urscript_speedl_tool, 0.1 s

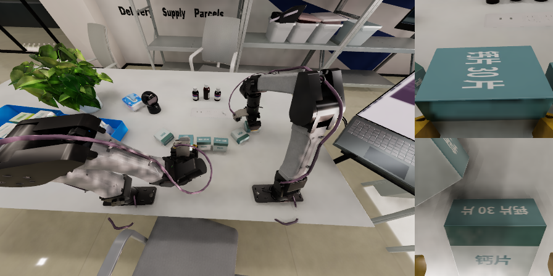R 255 491 457, 22 97 -2, -2 2 100, 87. L -98 485 292, -3 31 95, 100 2 2, 63. Camera 547, 1 82 58, 100 -1 0

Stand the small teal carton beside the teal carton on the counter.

speedl(in_tool([-0.002, -0.011, 0.072, 0.06, -0.02, -0.01]), a=5) # right
rq_move(20) # right
speedl(in_tool([-0.020, 0.013, 0.007, 0.00, 0.00, 0.00]), a=5) # left
rq_move(103) # left
